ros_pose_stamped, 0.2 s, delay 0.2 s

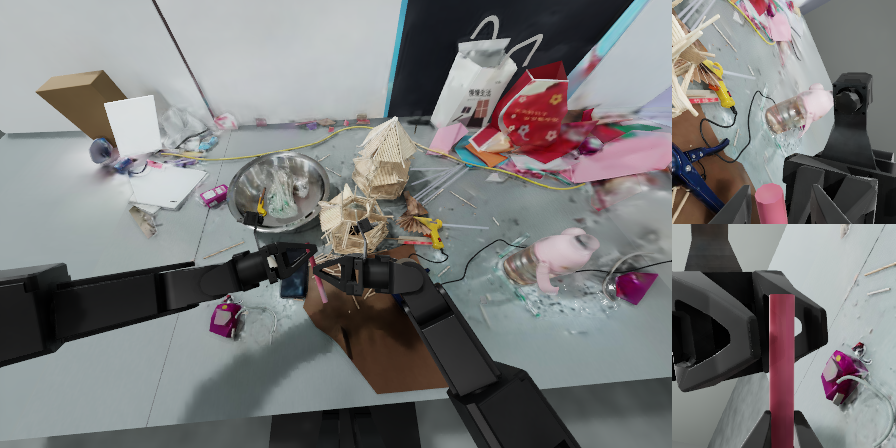R 347 61 234, 11 98 -17, 44 -20 -88, 9. L 384 81 250, 40 -91 -15, -37 -31 88, 27. Base. Camera 217 25 650, 49 1 -87, 0 -100 -1
right_pose: {position: {x: 0.3467, y: 0.0614, z: 0.2340}, orientation: {x: -0.753, y: -0.136, z: -0.187, w: 0.616}}
right_gripper: {position: 0.0094}
left_pose: {position: {x: 0.3843, y: 0.0814, z: 0.2504}, orientation: {x: 0.758, y: -0.027, z: 0.282, w: 0.587}}
left_gripper: {position: 0.0266}
base: {forward: 0.0000, left: 0.0000, turn_left: 0.000}

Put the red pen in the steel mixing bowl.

right_pose: {position: {x: 0.3465, y: 0.0615, z: 0.2345}, orientation: {x: -0.752, y: -0.137, z: -0.188, w: 0.616}}
right_gripper: {position: 0.0018}
left_pose: {position: {x: 0.3843, y: 0.0833, z: 0.2479}, orientation: {x: 0.759, y: -0.026, z: 0.283, w: 0.586}}
left_gripper: {position: 0.0074}
